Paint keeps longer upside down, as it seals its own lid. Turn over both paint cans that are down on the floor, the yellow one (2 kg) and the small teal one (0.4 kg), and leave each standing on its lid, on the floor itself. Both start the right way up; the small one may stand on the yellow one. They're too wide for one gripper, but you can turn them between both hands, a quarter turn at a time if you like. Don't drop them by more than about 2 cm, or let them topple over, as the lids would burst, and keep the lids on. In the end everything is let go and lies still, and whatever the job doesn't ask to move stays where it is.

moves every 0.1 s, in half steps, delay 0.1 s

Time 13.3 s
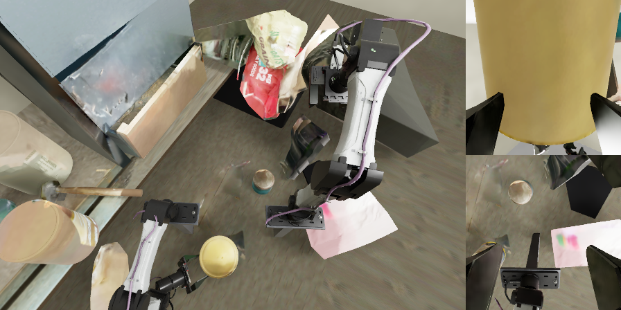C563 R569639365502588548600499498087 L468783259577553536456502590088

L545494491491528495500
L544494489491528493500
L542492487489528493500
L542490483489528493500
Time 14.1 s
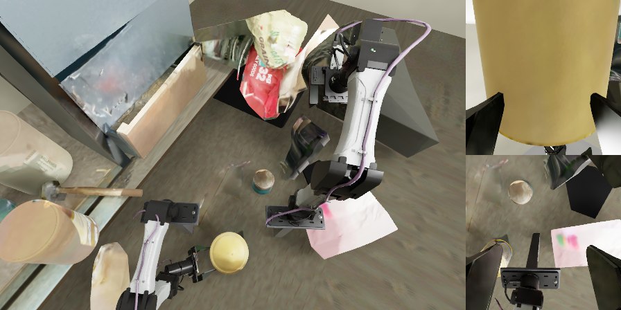C563 R569639365502588548600499498087 L478783266582553523472501596088

L490452535509496489500
L474438535511494489500
L469420524509498491500
L469414506507500495500
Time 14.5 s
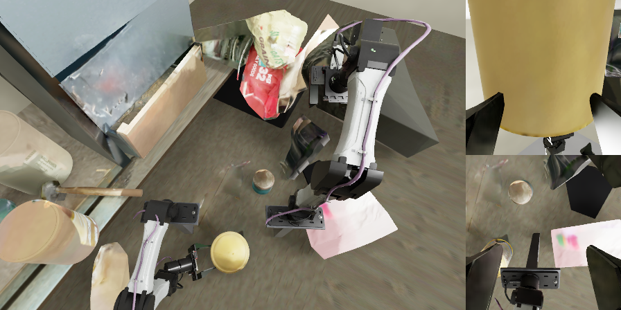C563 R569639365502588548600499498087 L477780268584549524472500596088

L475422489498502500500
L479436473492504501500
L484460480492504503500
L489476489496502503500
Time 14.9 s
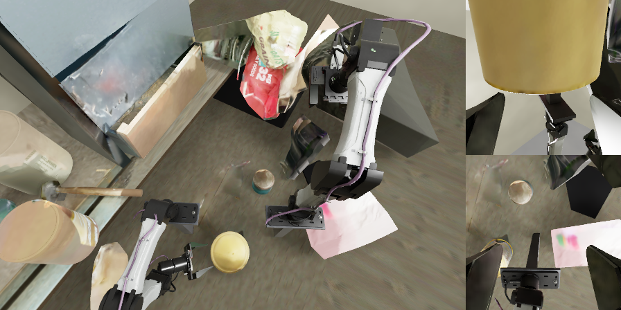C563 R569639365502588548600499498087 L474770267585547523474500597088

L492486497
L492488497
L492490497
L492488497
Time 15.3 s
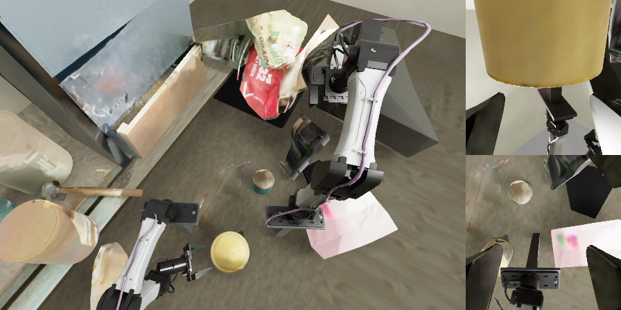C563 R569639365502588548600499498087 L473769267585547522475500597088

L493492495
L493496493
L497500496
hold
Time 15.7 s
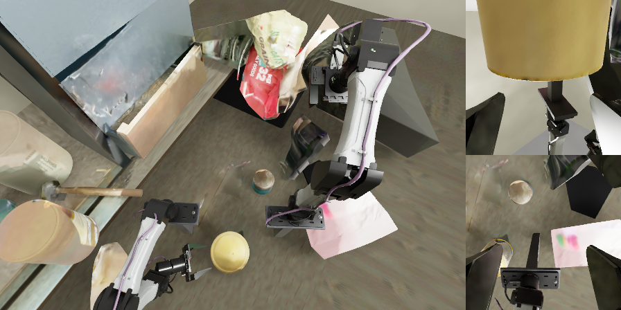C563 R569639365502588548600499498087 L473768266585548522475500597088

hold
hold
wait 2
L497484488511506505500
L497468475525514511500
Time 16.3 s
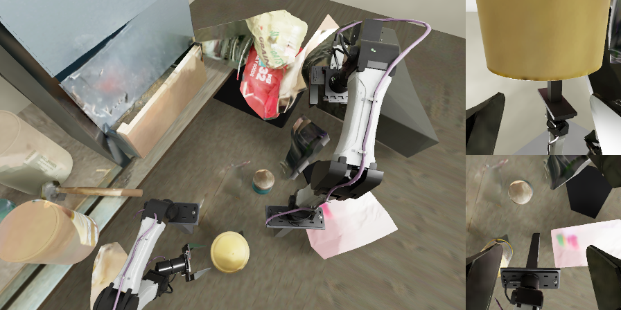C563 R569639365502588548600499498087 L473767266585549522475500597088

L491436457536522520500
L487414442543526525500
L483394440547528528500
L481386441547530530500
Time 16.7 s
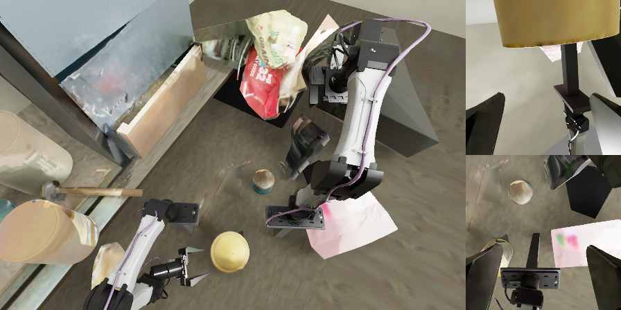C563 R569639365502588548600499498087 L471756259582554520484488598088

L481382455549532530500
L480378467553532531500
L474378479550534532500
L468378484548534536500
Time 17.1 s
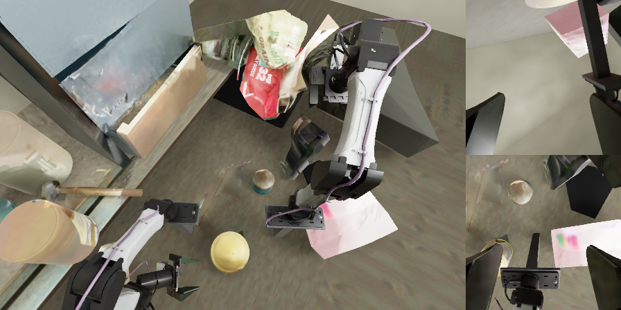C563 R569639365502588548600499498087 L467736250575564517500473596088

L460382497544536538500
L453388502540536537500
L447398520538536535500
L444406529536534535500
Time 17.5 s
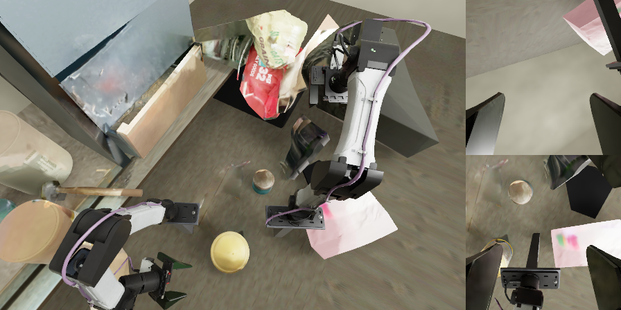C563 R569639365502588548600499498087 L461716246564575513521466591088

L437416537532534534500
L431422538526532535500
L421428539522532535500
L417430540518532536500
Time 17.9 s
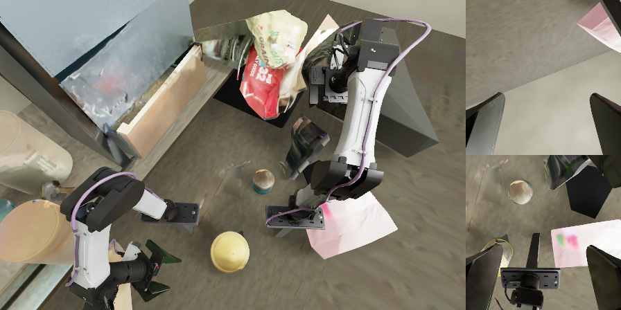C563 R569639365502588548600499498087 L452702251553584511542463583088

L418440542518530534500
L422446545516528532500
L435460536515520526500
L433464538513520526500
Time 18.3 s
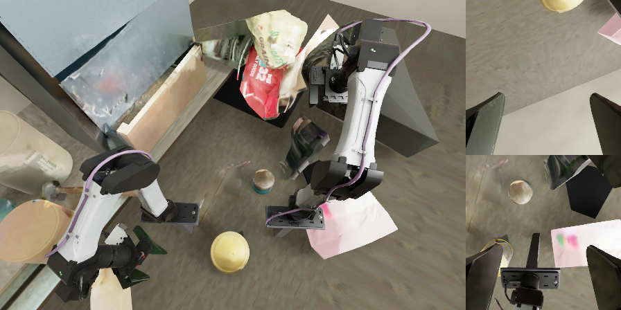C563 R569639365502588548600499498087 L440693258541591508560467572088

L429464540511522528500
L431466536507520527500
L429466540507518527500
L426468543507516527500
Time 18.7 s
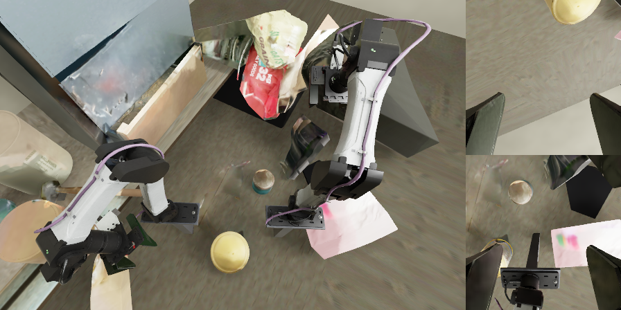C563 R569639365502588548600499498087 L431689265532594507573471562088

L426470541507516525500
L430472542507514525500
L437474539505512523500
L439478535505512523500
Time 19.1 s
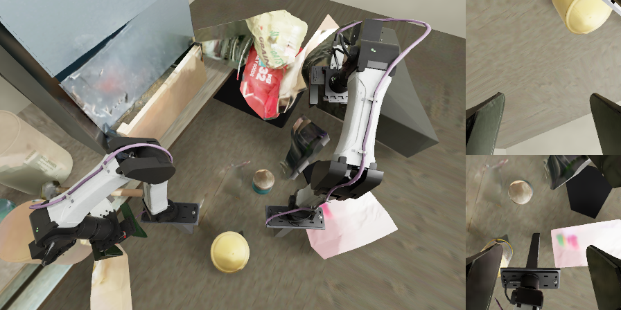C563 R569639365502588548600499498087 L423686272524597507582476551088

L444478529504510521500
L451480520504506519500
L454482515502508516500
L457482509500510516500
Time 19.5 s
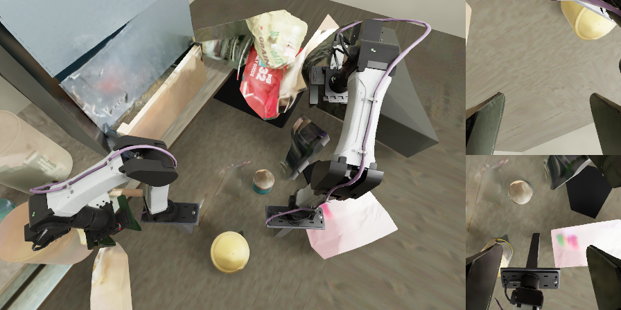C563 R569639365502588548600499498087 L418685277520598507587479545088

L459482509498512516500
L457482507498512516500
L457480505498510516500
L457480503498510516500
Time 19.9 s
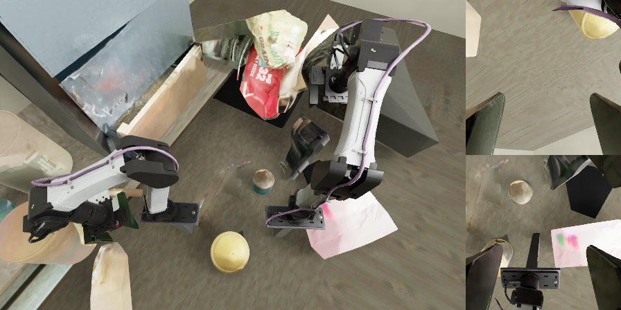C563 R569639365502588548600499498087 L415684279519598506590481538088

L460482501498508516500
L466484500498506514500
L468486498498502514500
L468486496499502512500
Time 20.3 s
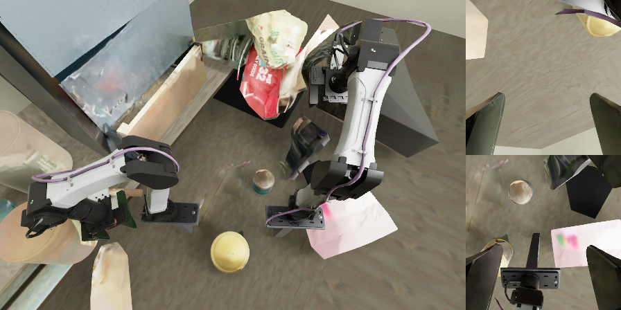C563 R569639365502588548600499498087 L414683280517598504592482535088

L468486496499500512500
L470486496499500512500
L474490497501500510500
L482498498501500506500
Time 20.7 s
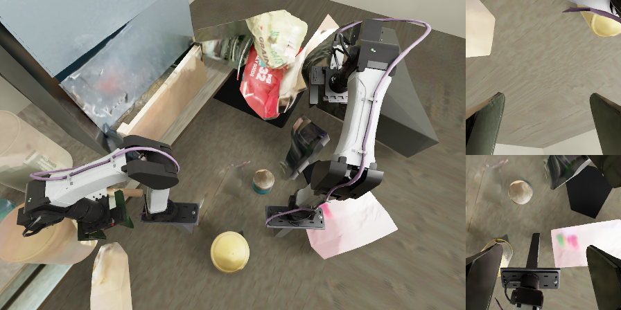C563 R569639365502588548600499498087 L412682279514599503593485535088

L488502499
L490502499
L490502497
L490502497
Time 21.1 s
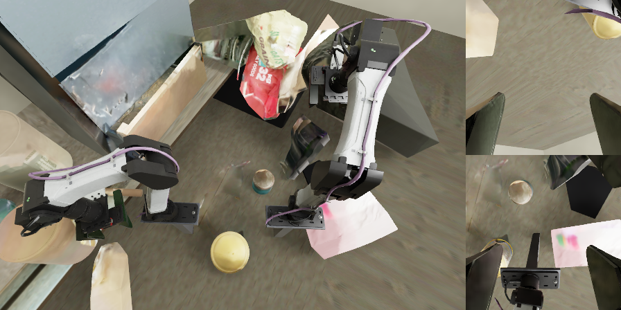C563 R569639365502588548600499498087 L411681280513599504593486535088

L492502497
L496502498
hold
hold
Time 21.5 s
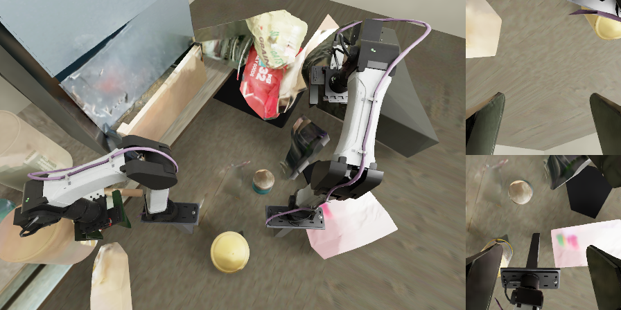C563 R569639365502588548600499498087 L410682279512599504593487535088

R500498504502500500500 L490498529507502505500
R501498510504498498500 L481494558515502508500
R501496512 L478494566517502508500
R502502518508496499500 L481490576517504508500
